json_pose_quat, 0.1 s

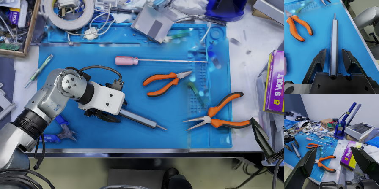R 245 -262 173, 86 44 -25, 44 -90 -3, 82. L 260 44 12, -23 -66 -71, -95 32 1, 39. Camera 141 5 847, 19 -1 -98, 4 -100 2
{"right": {"position": [0.245, -0.262, 0.173], "rotation": [0.151, -0.772, -0.170, -0.593], "gripper": 0.082}, "left": {"position": [0.260, 0.044, 0.012], "rotation": [0.311, 0.539, -0.752, 0.217], "gripper": 0.039}}

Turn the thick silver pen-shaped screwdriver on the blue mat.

{"left": {"position": [0.259, 0.043, 0.011], "rotation": [0.313, 0.540, -0.751, 0.216], "gripper": 0.033}}
